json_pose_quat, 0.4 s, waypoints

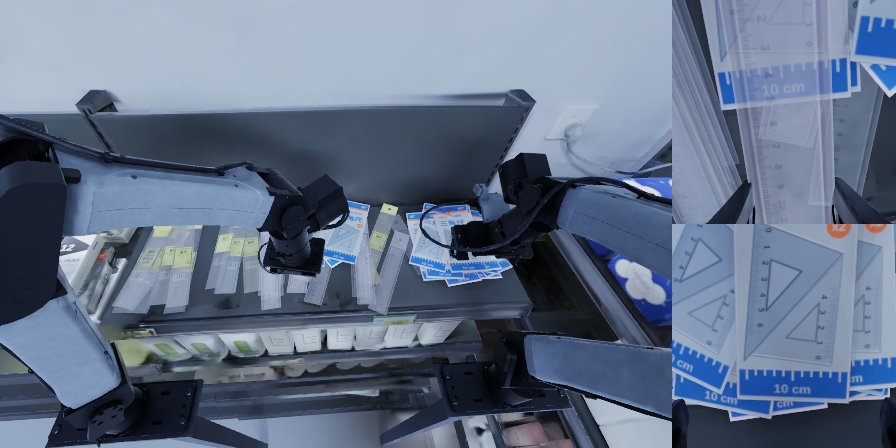R 237 -329 82, 32 0 -95, -1 -100 0, 94. L 224 39 60, 19 -3 -98, -18 -98 -1, 39. Camera -89 -1 573, 64 -6 -77, -6 -100 3
{"right": {"position": [0.237, -0.329, 0.082], "rotation": [0.001, 0.987, -0.004, 0.161], "gripper": 0.094}, "left": {"position": [0.224, 0.039, 0.060], "rotation": [0.006, 0.991, -0.092, 0.095], "gripper": 0.039}}

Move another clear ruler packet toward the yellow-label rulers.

{"right": {"position": [0.245, -0.309, 0.083], "rotation": [0.006, 0.987, -0.004, 0.161]}, "left": {"position": [0.239, 0.099, 0.043], "rotation": [-0.005, 0.997, -0.017, 0.071], "gripper": 0.028}}
